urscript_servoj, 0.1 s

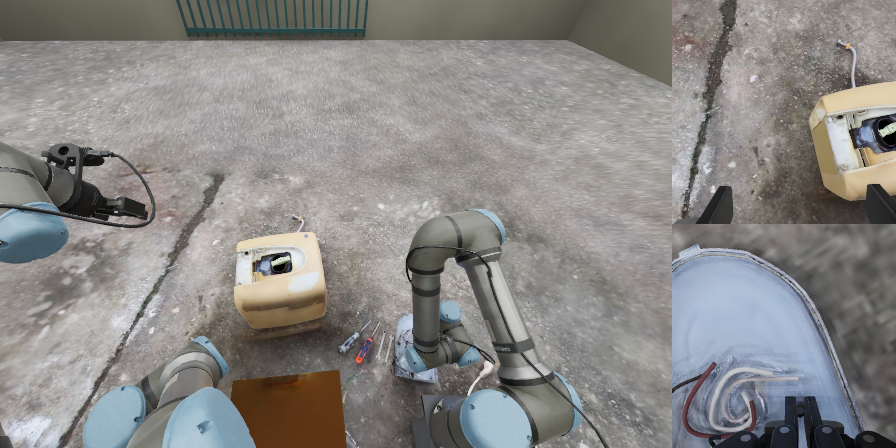R joints -75 -157 -144 30 92 38, 312 -434 27, 0 0 -100, -38 -92 0, 9. L joints -45 -54 -111 -86 71 40, 375 447 706, 46 -2 -89, 2 -100 4, 88. Camera -57 -34 1191, 66 -2 -75, 0 -100 3
servoj([-1.3054, -2.7454, -2.5072, 0.5298, 1.5996, 0.6549]) # right
rq_move(230) # right
servoj([-0.7902, -0.9473, -1.9356, -1.4962, 1.2463, 0.6985]) # left
rq_move(0) # left

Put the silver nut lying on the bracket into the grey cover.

servoj([-1.3054, -2.7593, -2.5008, 0.5380, 1.5997, 0.6548]) # right
rq_move(255) # right
